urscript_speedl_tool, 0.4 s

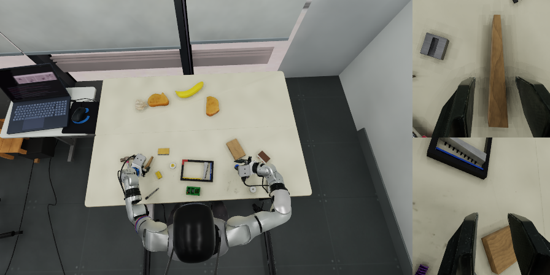R 147 992 224, -73 63 28, -7 -47 88, 29. L -325 1079 235, 22 86 46, 91 -1 -41, 38. Camera 1104, 0 94 35, 100 0 0

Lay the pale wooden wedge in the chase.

speedl(in_tool([0.000, 0.000, 0.000, 0.00, 0.00, 0.00]), a=5) # right
rq_move(165) # right
speedl(in_tool([0.001, -0.001, 0.004, 0.00, 0.01, -0.01]), a=5) # left
rq_move(154) # left
